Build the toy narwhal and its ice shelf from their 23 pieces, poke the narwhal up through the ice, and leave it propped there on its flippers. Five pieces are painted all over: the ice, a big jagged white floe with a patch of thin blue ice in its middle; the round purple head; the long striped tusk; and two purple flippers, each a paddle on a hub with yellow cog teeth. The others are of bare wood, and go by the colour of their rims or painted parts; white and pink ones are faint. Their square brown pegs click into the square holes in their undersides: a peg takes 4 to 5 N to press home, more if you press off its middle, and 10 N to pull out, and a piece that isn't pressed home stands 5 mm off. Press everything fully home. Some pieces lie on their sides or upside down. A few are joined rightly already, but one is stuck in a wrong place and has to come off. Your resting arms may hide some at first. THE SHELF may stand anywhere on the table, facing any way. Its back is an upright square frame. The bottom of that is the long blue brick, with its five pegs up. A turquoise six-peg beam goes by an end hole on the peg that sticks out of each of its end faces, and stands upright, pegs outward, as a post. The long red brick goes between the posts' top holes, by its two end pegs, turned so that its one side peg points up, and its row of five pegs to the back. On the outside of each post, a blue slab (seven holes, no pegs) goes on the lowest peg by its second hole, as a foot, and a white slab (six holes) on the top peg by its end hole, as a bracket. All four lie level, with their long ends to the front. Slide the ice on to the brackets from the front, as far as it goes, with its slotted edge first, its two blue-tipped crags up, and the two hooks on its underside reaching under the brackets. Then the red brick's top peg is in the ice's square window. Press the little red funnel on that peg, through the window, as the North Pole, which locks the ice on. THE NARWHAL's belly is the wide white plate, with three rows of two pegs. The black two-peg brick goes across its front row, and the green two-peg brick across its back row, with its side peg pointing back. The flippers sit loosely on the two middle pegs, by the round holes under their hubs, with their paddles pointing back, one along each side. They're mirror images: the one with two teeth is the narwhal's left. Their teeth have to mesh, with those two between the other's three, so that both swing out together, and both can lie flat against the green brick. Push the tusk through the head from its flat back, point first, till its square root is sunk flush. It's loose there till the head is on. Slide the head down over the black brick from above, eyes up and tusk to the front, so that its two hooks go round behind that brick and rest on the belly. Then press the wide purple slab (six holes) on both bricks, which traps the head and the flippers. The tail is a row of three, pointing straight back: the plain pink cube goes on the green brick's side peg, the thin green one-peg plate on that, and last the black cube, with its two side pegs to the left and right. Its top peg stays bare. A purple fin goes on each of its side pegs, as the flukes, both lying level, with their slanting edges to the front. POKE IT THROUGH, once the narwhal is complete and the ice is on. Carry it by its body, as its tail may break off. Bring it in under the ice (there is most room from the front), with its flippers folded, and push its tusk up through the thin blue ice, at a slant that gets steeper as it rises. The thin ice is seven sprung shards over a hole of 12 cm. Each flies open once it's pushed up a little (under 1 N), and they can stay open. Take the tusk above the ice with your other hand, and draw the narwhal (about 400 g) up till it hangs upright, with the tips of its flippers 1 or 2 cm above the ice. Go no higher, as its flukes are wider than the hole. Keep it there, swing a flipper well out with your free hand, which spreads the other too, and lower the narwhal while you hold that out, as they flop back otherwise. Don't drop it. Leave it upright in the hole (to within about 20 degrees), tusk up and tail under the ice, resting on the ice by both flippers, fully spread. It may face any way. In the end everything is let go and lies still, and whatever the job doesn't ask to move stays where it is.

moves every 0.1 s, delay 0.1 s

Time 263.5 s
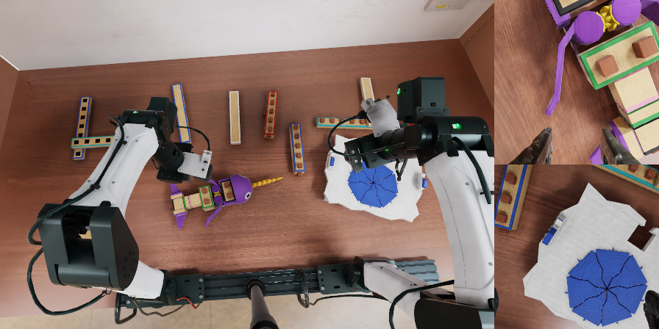C571 R570648313495595531594494533096 L458676300522597490490492401034

L437498469501464509512
L434499466500462509518
L434501465500462510512
L434502464499462510518
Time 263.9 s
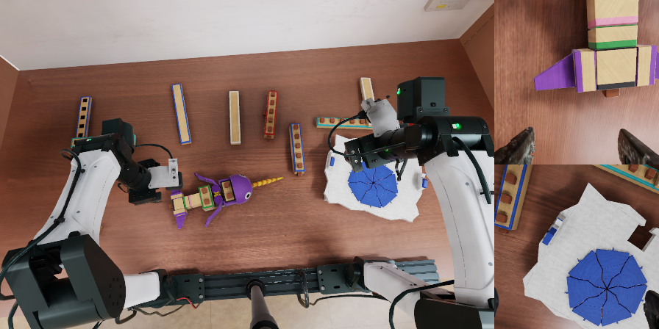C571 R570648313495595531594494533096 L437677289517599497530492405057

L434501463499462510512
L435505462497463509518
L437508460495463508512
L431502464498463509517
